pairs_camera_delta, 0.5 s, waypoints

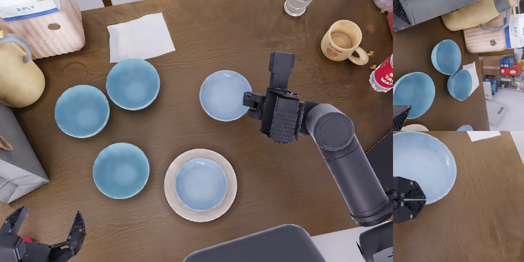R 142 -85 1070, -17 -24 96, 98 10 19, 2. L -291 153 867, 9 -65 75, 99 10 -4, 108. Camera 1114, 0 -24 -97

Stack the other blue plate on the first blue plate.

R: position x=-45 y=+154 z=-34 rotation rx=-0.5 ry=+0.4 rz=-0.1 grip=-2
